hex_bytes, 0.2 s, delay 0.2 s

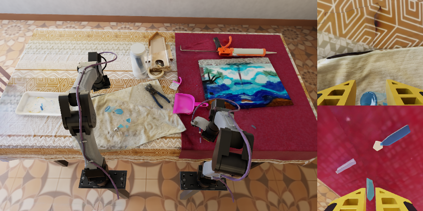R 260 923 356, 0 100 1, 57 -1 82, 6. L -291 849 600, -7 96 28, 95 -1 30, 28. Camera 955, 1 87 50, 100 -1 0

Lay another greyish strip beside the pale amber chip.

7FB8017FF8147FC803FFF87A53B85C8507FD7AAB24
